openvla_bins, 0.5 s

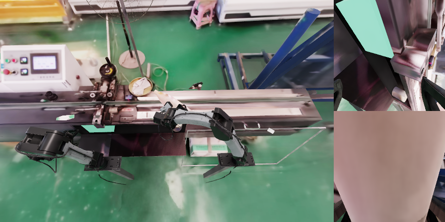R 87 -3 960, 36 -40 84, 50 -68 -53, 77. L -568 167 950, 24 -36 90, 26 -87 -41, 97. Camera 957, 0 -49 -87

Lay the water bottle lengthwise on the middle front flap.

94 163 127 122 128 99 96 128 128 128 128 128 128 255
